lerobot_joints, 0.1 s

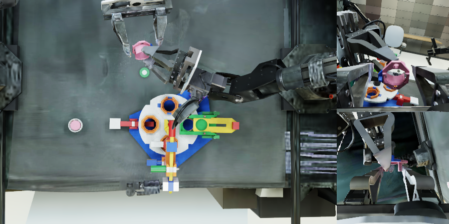R joints 10 4 43 -142 54 83, 20 14 226, 32 95 0, -28 10 -96, 37. L joints 31 34 -7 -81 108 109, 40 20 228, -99 -17 1, -16 97 16, 58. Camera -122 0 852, 3 -6 -100, 0 -100 6
{"right_j1.pos": 10.4, "right_j2.pos": 3.7, "right_j3.pos": 43.2, "right_j4.pos": -142.1, "right_j5.pos": 54.5, "right_j6.pos": 83.2, "right_grip.pos": 58, "left_j1.pos": 31.2, "left_j2.pos": 34.0, "left_j3.pos": -6.5, "left_j4.pos": -80.8, "left_j5.pos": 107.9, "left_j6.pos": 109.2, "left_grip.pos": 92}

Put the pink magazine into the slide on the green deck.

{"right_j1.pos": 10.4, "right_j2.pos": 3.4, "right_j3.pos": 43.3, "right_j4.pos": -142.0, "right_j5.pos": 54.5, "right_j6.pos": 83.4, "right_grip.pos": 0, "left_j1.pos": 31.2, "left_j2.pos": 34.0, "left_j3.pos": -6.8, "left_j4.pos": -80.0, "left_j5.pos": 107.9, "left_j6.pos": 109.0, "left_grip.pos": 94}
